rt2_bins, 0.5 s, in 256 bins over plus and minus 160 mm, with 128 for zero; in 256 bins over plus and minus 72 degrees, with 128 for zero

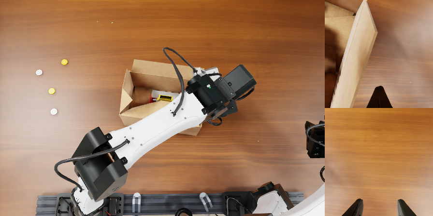R 199 -374 191, 77 2 -64, 1 -100 -1, 35. L 263 -123 160, 23 -26 -94, 16 -94 30, 0. Camera 29 37 896, 30 -1 -95, -1 -100 0

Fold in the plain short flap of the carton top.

0 128 128 128 128 128 128 157 128 129 140 128 128 128 255
